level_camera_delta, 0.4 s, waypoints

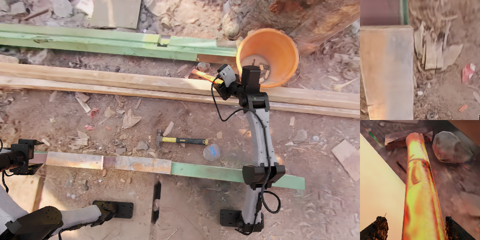R 152 748 317, -50 67 54, 74 1 67, 43. L -595 709 -1, 2 98 18, 6 -18 98, 86. Camera 914, -3 98 19, 100 3 0

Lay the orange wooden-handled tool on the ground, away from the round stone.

R492498504502498501499 L500500500498500500501
